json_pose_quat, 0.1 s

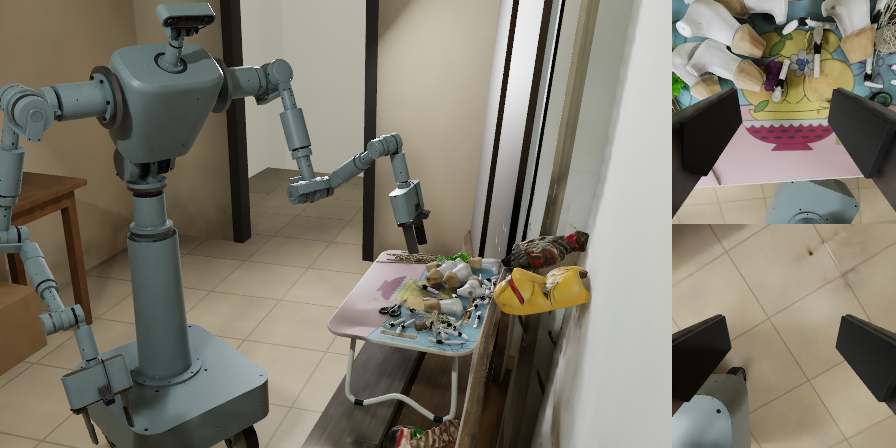R 444 -396 -203, 35 1 -94, -1 -100 -2, 88. L 700 458 145, 24 10 -97, 38 -92 -1, 70. Base. Camera 1841 -921 855, -69 64 -34, 68 73 0
{"right": {"position": [0.444, -0.396, -0.203], "rotation": [0.009, -0.984, 0.009, -0.176], "gripper": 0.088}, "left": {"position": [0.700, 0.458, 0.145], "rotation": [0.028, -0.973, -0.192, -0.129], "gripper": 0.070}, "base": [0.000, 0.000, 0.000]}

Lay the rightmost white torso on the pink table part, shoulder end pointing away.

{"right": {"position": [0.443, -0.396, -0.203]}, "left": {"rotation": [0.028, -0.973, -0.191, -0.129], "gripper": 0.069}, "base": [0.010, 0.002, -0.015]}
